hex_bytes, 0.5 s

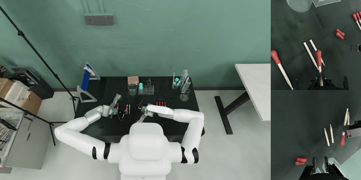R 10 1199 534, -38 83 40, -83 -50 24, 22. L -113 1228 522, 51 81 30, 84 -38 -39, 5. Camera 1283, -1 85 53, 100 1 0

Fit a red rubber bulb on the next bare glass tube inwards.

6E27C488592393945EB1C8FE57289EC3C84567DFFF
